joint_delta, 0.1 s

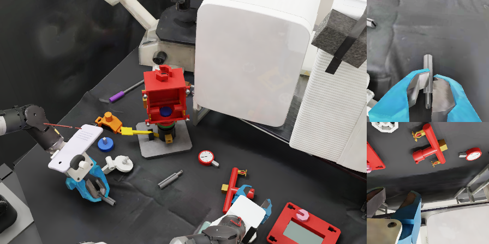R joints -33 65 -39 50 43 -107, 359 -341 152, 74 12 -66, -2 99 16, 41. L joints -10 77 -42 -43 61 -125, 203 52 17, 1 -62 -79, -100 -1 -1, 10. Camera -191 -482 1119, 53 34 -78, 54 -84 0

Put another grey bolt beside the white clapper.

R500500500500500500501 L499509499488502505490
